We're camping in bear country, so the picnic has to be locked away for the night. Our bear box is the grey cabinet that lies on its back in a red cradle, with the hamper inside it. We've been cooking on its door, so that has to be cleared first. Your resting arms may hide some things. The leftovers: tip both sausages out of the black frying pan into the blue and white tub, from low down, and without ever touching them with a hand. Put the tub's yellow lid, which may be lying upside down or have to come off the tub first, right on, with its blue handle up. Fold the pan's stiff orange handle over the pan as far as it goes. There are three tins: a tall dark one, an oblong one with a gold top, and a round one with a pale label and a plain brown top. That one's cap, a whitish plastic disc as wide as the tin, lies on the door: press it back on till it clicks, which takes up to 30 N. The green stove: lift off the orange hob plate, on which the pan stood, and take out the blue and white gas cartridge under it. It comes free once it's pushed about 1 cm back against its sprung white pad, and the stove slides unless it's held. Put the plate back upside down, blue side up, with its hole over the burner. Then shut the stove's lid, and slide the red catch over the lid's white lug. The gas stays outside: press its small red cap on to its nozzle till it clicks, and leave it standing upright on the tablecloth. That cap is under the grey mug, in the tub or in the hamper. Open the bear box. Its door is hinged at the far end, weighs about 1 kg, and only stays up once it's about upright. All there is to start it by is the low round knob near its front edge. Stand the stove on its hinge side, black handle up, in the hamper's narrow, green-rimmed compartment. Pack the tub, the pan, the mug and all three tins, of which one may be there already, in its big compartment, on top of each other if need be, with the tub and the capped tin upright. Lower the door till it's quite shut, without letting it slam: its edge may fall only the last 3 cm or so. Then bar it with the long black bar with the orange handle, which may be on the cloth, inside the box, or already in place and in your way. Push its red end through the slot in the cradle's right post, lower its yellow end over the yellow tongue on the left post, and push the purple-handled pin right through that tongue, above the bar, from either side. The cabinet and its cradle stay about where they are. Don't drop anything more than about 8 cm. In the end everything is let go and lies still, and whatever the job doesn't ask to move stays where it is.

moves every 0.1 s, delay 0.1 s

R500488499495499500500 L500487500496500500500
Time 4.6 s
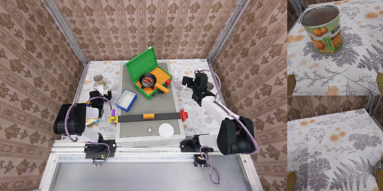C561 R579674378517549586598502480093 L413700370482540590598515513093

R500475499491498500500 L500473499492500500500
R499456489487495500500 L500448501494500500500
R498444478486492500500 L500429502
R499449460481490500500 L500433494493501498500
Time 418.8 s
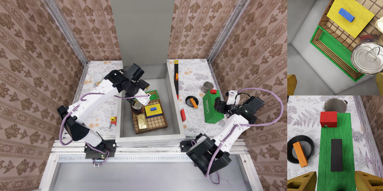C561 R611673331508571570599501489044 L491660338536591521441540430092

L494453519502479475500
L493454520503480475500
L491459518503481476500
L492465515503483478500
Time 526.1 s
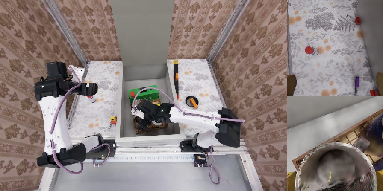C561 R488687310451586514528501596088 L418641339507582557599501487092

R501498500
R501494500
R501489500499500499500
R501482500499500498500
R502475500498500497500
R510467503498502496500
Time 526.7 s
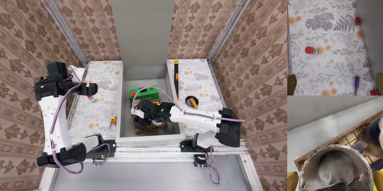C561 R487684310451586514528500596088 L418641339507582557599501487092

R519465506498504494500
R537464515498509491495
R552463524499513490495
R562461529499516490494
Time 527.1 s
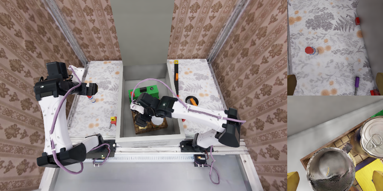C561 R490674314453587516533500595085 L418641339507582557599501487092

R566459527500516490500
R560463521499513492494
R556471515499510492500
R552477512498508492500
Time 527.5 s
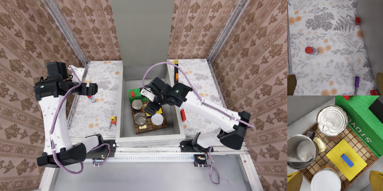C561 R505662326461589525550497587078 L418641339507582557599501487092

R539483504498504493500
R538483504498504495500
R542484505498504496500
R548482509498506497500
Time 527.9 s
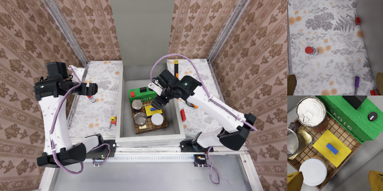C561 R516658331468591527557496582077 L418641339507582557599501487092

R536483502498503499500
R535484499498502500492
R537487498496502501492
R544486501496504502500
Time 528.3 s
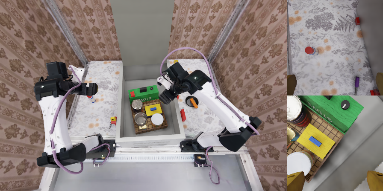C561 R527655337473592530565495576071 L418641339507582557599501487092

R532487497497501502500
R529489494497500503500
R532492494496500504500
R541493497495503504500
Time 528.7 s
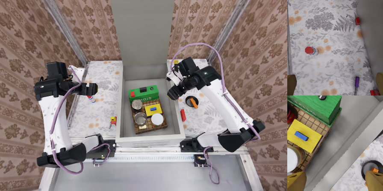C561 R539653341475592530571496570069 L418641339507582557599501487092

R529493494496501503500
R525496492497500504492
R527499493497501504492
R537503496497505505500
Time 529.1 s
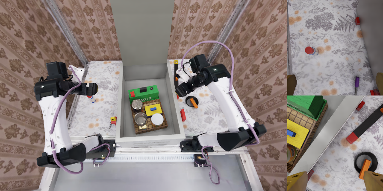C561 R551654344477592530577498564063 L418641339507582557599501487092

R525504492497502504500
R520512491497501504500
R520517493498501504500
R528521497499505504500
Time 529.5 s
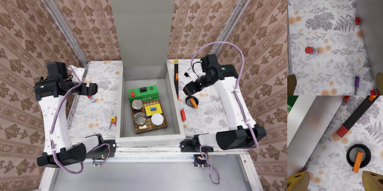C561 R562657346478593530582501557062 L418641339507582557599501487092

R519512500501503503500
R513515502503502503492
R512521503504502502492
R517530502503504502495
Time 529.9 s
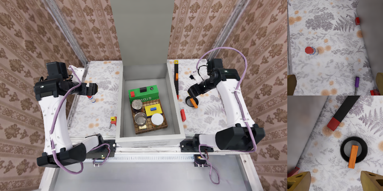C561 R570664346481594529586502550056 L418641339507582557599501487092

R512519503503502502500
R510519505505502501500
R510523506506502501500
R513534503504504500500
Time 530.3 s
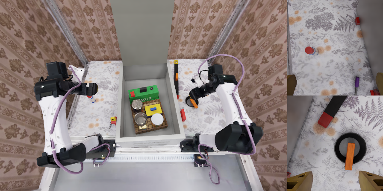C561 R575674347483594530589502545053 L418641339507582557599501487092

R510522503504502500500
R510520506505502500493
R512520507505503499493
R513526504503504499500
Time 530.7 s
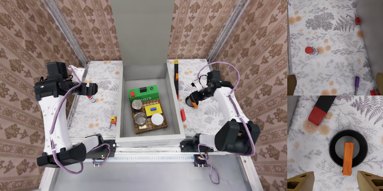C561 R578684347484594531591502541048 L418641339507582557599501487092

R511524503502503499500
R509516504502503499500
R508515504
R508515502499502500500
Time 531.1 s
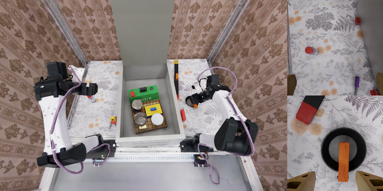C561 R581691348487593534592499539047 L418641339507582557599501487092

R507517500498502501500
R506516499497502501500
R505514498498502501500
R505513498498502501500
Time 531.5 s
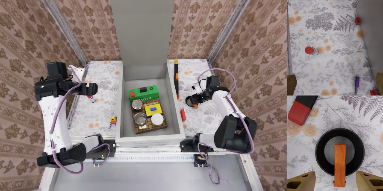C561 R582694349487593534593499537047 L418641339507582557599501487092

R505513497497502501500
R505513497497502501500
R504511496497502501500
R503509495497501501500
